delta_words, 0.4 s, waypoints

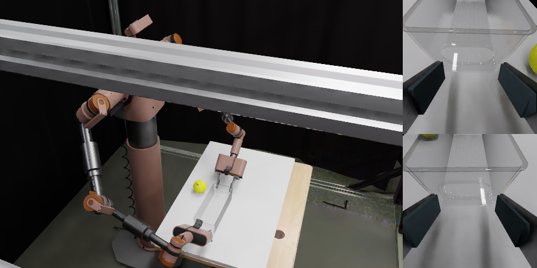R 2 1282 1134, 31 61 73, 92 0 -39, 63. L 111 1288 1413, -31 61 -73, -92 -1 38, 61. Camera 1328, 0 56 83, 100 0 0

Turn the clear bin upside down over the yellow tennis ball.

R right 3 down 2 away 8 tipnear 1 close 1 L left 3 near 9 tipaway 0 close 1
